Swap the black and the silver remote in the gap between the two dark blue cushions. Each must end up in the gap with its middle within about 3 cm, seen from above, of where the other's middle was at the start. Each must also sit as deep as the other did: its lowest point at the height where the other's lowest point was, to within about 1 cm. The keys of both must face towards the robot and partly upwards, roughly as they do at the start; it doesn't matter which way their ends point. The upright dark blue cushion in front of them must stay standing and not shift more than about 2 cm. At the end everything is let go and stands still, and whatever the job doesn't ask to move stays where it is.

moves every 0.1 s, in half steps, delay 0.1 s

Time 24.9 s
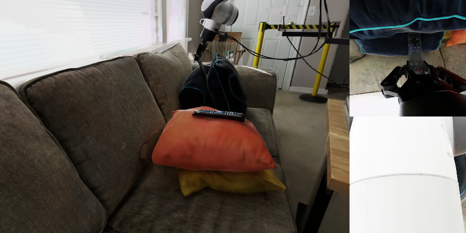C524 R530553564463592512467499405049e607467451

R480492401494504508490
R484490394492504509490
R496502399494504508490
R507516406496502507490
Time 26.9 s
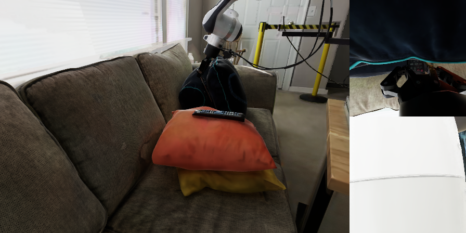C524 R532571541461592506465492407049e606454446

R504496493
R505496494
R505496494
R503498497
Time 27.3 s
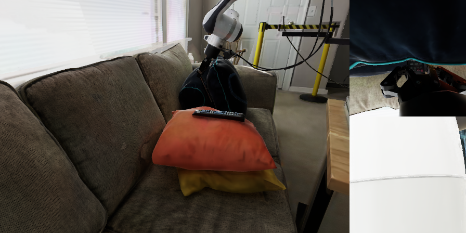C524 R532571540460591508466493406049e606453446

hold
hold
hold
hold
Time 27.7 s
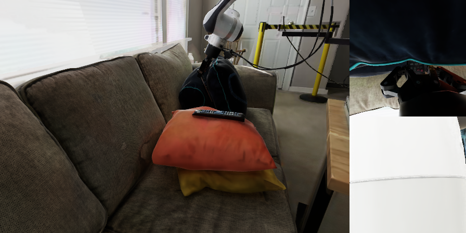C524 R533571540460591507466493406049e606453446

R498498501500500500526
R498498501500500500526
R498496501500500500526
R498494501500500500519
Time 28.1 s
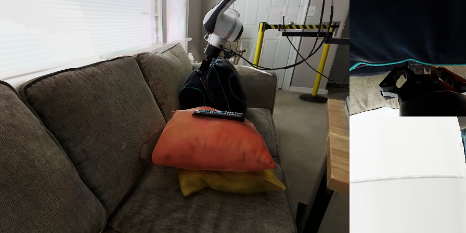C524 R533571540460591507466493406061e606452446

R496472501500500500509
R494450500
R493418496
R490396488
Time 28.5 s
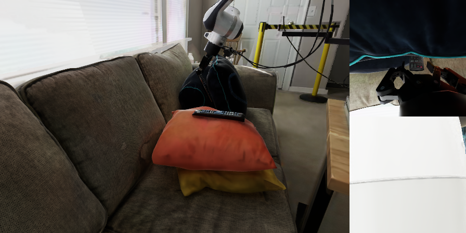C524 R532566541459591509466494406076e607450445

R491402442493502490500
R491418400492502481500
R491446354491502476500
R493464326491502471500
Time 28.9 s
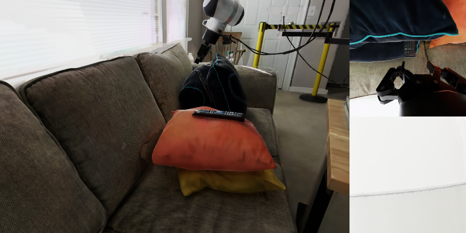C524 R528552535460591507466493406076e607441439

R500478314490502467500
R506482314490504466500
R512498321490504459500
R515514324487504452500
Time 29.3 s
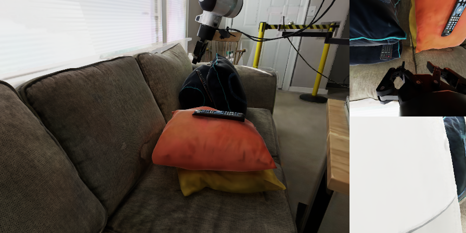C524 R523549507473596502466493406076e605430425

R518538340485506444500
R517558355485506438500
R515572372486506433500
R508582389487504431500
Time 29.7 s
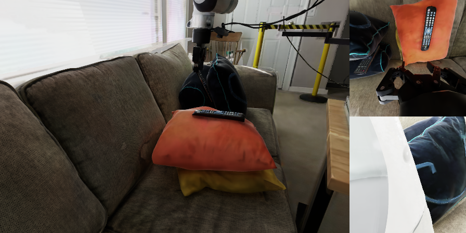C524 R524553482495600493465492407076e601426415

R500582410490504434500
R492580425494504439500
R487568452498504451500
R487554471500502460500
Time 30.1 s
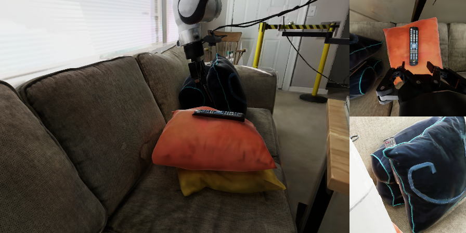C524 R526563460526595483463493407076e591434412

R487532498504502472500
R488516514505502482500
R490506522507502488500
R492500521508502491500
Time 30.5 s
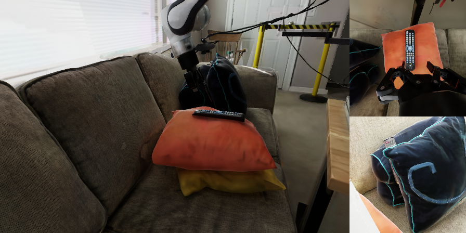C524 R526570453538590480463495407076e584444411

R494500521508502491500
R496500520508502491500
R493502517506502494500
R491502513
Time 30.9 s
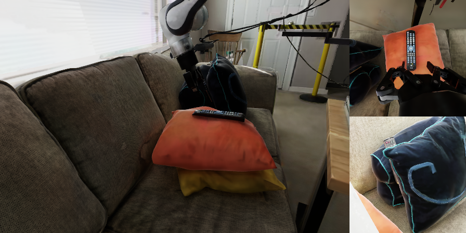C524 R526569455541589481462498407076e584445412

R492502509
R495498506
hold
hold
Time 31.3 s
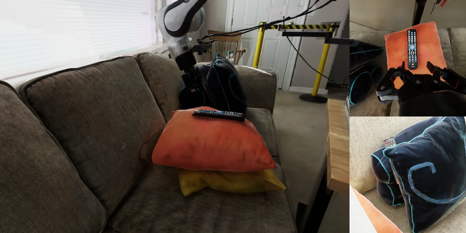C524 R525570456542589482462500408076e583447412

hold
R503498497
R503498495
R503498497
R503498497
R503498497
R503498497
R503498497
R507520496496500501500
R509540495492498502500
R512572492487498504500
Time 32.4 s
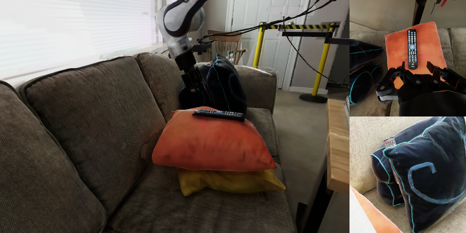C524 R525570456542589482462500408076e582448412

R510600493483496505500
R502610493483498507500
R493608496488498510500
R483590499493500511500
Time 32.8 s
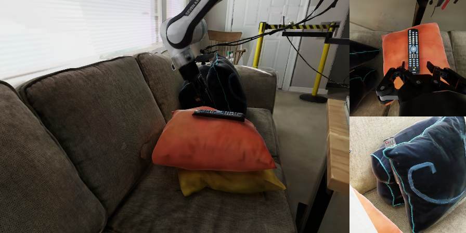C524 R530581455545587478463496407076e581452414

R475572501495500510500
R471548500495500510500
R470530503495500512500
R470520503495502512500
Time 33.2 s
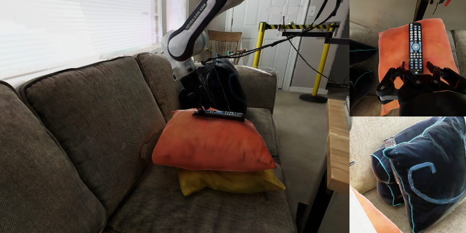C524 R531590454545586478464495407076e579458416

R472516504495502512500
R474516504495502510500
R476516503495502510500
R482516501496502507500
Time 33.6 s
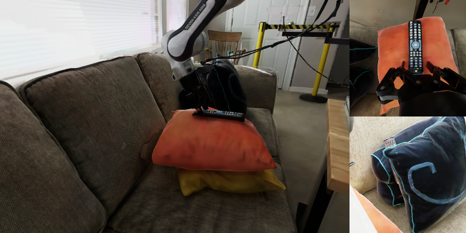C524 R530590454544587477464494407076e579458416

R488514502
R494508500
R496504499
hold
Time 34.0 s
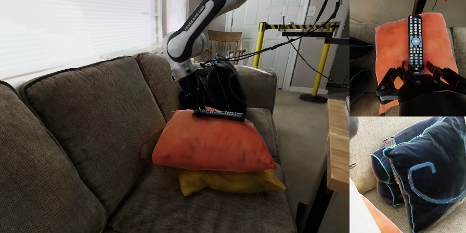C524 R528592455541588475463491408076e579460418

hold
hold
hold
hold
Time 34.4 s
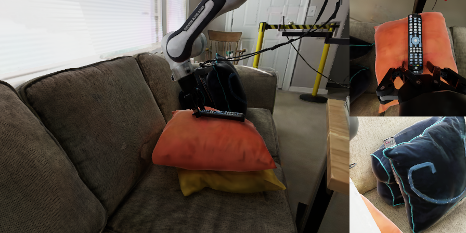C524 R527592455541588475463491407076e579460418

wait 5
R502498499502500499460
R502498499502500499460
R504498499500500500460
R503502491500498500460
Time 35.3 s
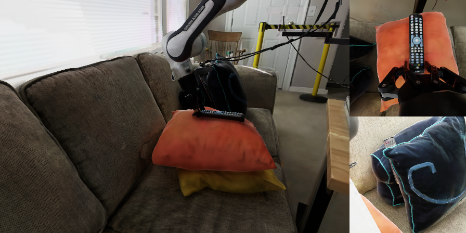C524 R527592456540588476463492408058e579460418

R502504485498498499460
R504504484498498499460
R504504484498498499460
R504504486498500499460
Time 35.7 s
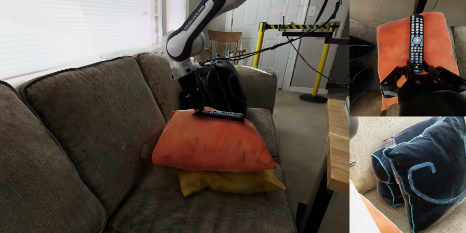C524 R527592456541588476463492407049e579460417

R503504491
R504504493
R505502494
R505502496
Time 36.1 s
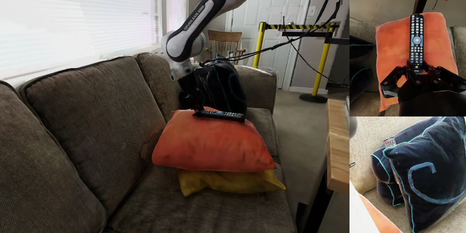C524 R527592455541588476464492407049e579460417

R505472503
R504442507
R505418511
R505396517
R509406522
R511426524
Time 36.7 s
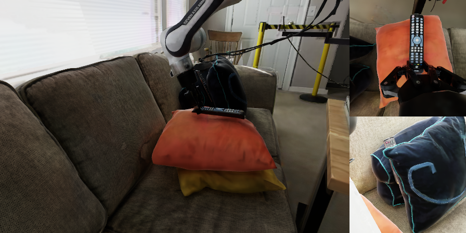C524 R526586454540588475464491407049e580457417

R517450522
R519464521
R517470522
R513468523
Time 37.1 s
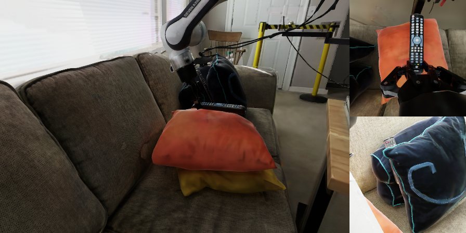C524 R526582454540588474463490408049e581454417

R511470522
R507476517
R505486509
R502496501
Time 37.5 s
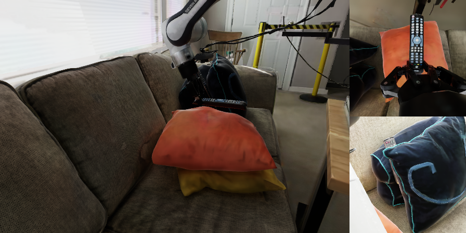C524 R527578457541588475463491408049e582452417

R501504498
R501506498
R499506498
R496504499
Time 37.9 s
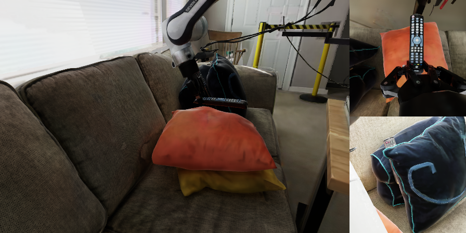C524 R528578457541588475463491408049e583452417

R496502501
R496502501
R497502503
R497502503
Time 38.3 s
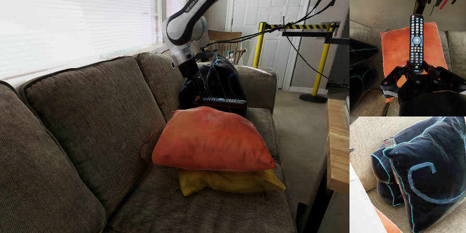C524 R528578456541588475463491408049e582452417

R497502505
R489486520505498509490
R481468535508498514490
R468434560514498527490
R461404577518498538490
R456378591520498546490
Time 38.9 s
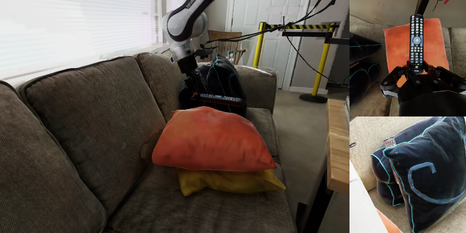C524 R524574463535592480465493407049e584448417

R458364596522500552490
R459360598523500554490
R460362596521500554490
R457366592521498554490
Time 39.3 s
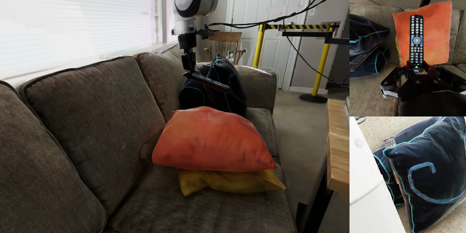C524 R515554480511599493468497405049e592436417

R453370592519498555490
R451372592519498557490
R449374595519498557490
R465386611519500555490
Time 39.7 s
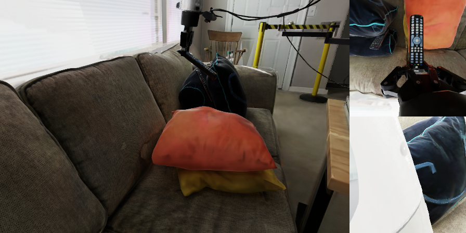C524 R509536495488599504470500405049e600428417

R481398625518500553490
R510428643516500545490
R533452655514500538490
R548474663510500533490
